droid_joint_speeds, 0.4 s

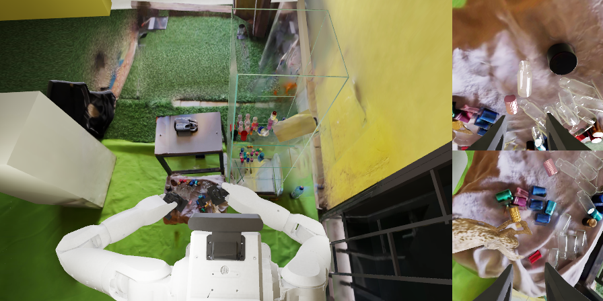R joints -26 -26 67 99 38 -29 65, 397 91 126, 5 33 -94, 86 46 21, 29. L joints 23 63 -70 -105 -112 -45 17, 376 266 65, 16 -12 -98, 57 82 -1, 36. Camera 56 -8 1524, 41 2 -91, 2 -100 -1

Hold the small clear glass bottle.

[0.00, 0.01, 0.00, 0.00, 0.00, 0.01, -0.01, 0.67, 0.00, -0.01, -0.01, 0.02, -0.03, 0.01, -0.02, 0.60]
